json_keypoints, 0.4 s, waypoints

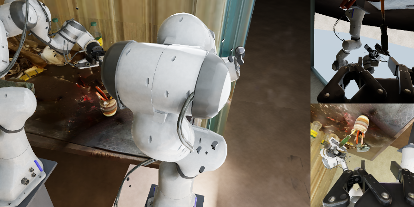R 314 -135 283, 15 86 -49, -94 -2 -33, 61. L 490 122 246, -64 -76 -7, 76 -63 -17, 62. Camera -520 -370 897, 76 20 -62, 26 -97 0
{"right": {"points": [295.2, -237.5, 341.8, 352.1, -133.9, 296.1, 275.3, -135.4, 269.5]}, "left": {"points": [567.2, 213.7, 254.9, 521.3, 96.6, 239.4, 459.1, 147.6, 253.2]}}

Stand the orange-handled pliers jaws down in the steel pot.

{"right": {"points": [295.0, -237.6, 341.6, 351.9, -134.0, 296.0, 275.4, -135.5, 269.3]}, "left": {"points": [612.2, 264.2, 266.8, 566.1, 146.7, 254.1, 503.5, 198.8, 267.8]}}
